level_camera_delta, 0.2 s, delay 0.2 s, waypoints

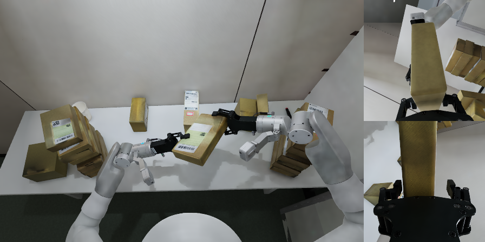R 104 641 362, -85 42 32, -31 -88 35, 70. L -9 664 300, 95 -32 5, 31 88 -36, 39. Camera 1030, -4 87 50, 100 4 0

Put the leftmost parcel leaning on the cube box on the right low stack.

R515495495499500499501 L500498500500501500461
